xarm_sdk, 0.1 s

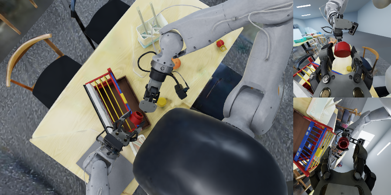R 260 -87 347, -22 84 -49, -32 41 85, 71. L 265 -33 324, -4 -96 27, -99 1 -12, 52. Camera 196 -3 1179, 10 -13 -99, -80 -60 0
right.set_servo_cartesian([260.1, -87.4, 347.0, 119.9, 10.0, -159.4])
right.set_gripper_position(503)
left.set_servo_cartesian([265.0, -33.3, 324.5, -23.7, -73.1, 112.2])
left.set_gripper_position(363)

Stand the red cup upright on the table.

right.set_servo_cartesian([261.7, -86.5, 349.0, 119.6, 10.1, -159.7])
right.set_gripper_position(510)
left.set_servo_cartesian([264.9, -33.4, 324.5, -23.8, -73.1, 112.2])
left.set_gripper_position(73)
